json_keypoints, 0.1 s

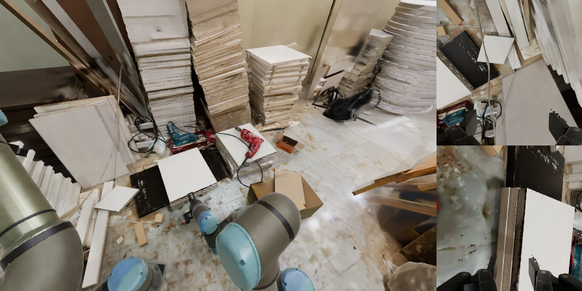R 366 148 99, 64 40 -65, 53 38 76, 44. L 265 685 562, 46 -2 -89, 1 100 -2, 88. Camera -73 -12 987, 70 2 -71, 5 -100 2
{"right": {"points": [288.5, 99.6, 177.1, 348.9, 135.4, 74.6, 382.9, 159.7, 123.2]}, "left": {"points": [210.2, 687.3, 668.7, 265.9, 738.4, 561.0, 264.4, 630.8, 563.0]}}

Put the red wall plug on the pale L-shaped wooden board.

{"right": {"points": [278.6, 126.1, 190.4, 312.4, 146.8, 73.5, 350.7, 177.6, 104.4]}}
